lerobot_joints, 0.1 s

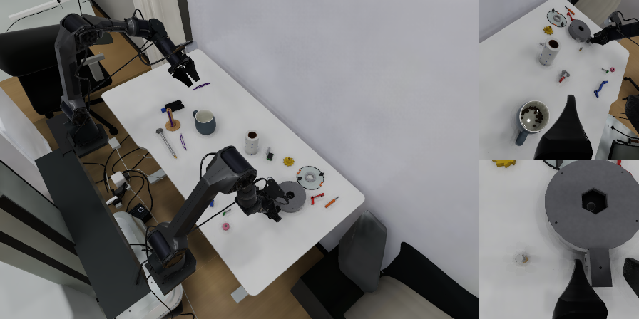R joints -3 135 -46 2 -30 0, 400 -319 44, 57 -3 -82, -5 -100 0, 46. L joints 7 110 -77 -56 67 82, 403 173 309, 16 -76 -63, -80 -48 37, 54. Camera -2 -611 1095, 34 43 -84, 78 -62 0
{"right_j1.pos": -3.0, "right_j2.pos": 135.5, "right_j3.pos": -46.1, "right_j4.pos": 1.8, "right_j5.pos": -30.5, "right_j6.pos": 0.3, "right_grip.pos": 46, "left_j1.pos": 7.2, "left_j2.pos": 110.0, "left_j3.pos": -76.9, "left_j4.pos": -56.3, "left_j5.pos": 66.7, "left_j6.pos": 81.8, "left_grip.pos": 54}

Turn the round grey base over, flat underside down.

{"right_j1.pos": -3.0, "right_j2.pos": 137.4, "right_j3.pos": -48.2, "right_j4.pos": 1.9, "right_j5.pos": -29.1, "right_j6.pos": -0.6, "right_grip.pos": 46, "left_j1.pos": 7.2, "left_j2.pos": 110.0, "left_j3.pos": -76.9, "left_j4.pos": -56.3, "left_j5.pos": 66.7, "left_j6.pos": 81.8, "left_grip.pos": 55}
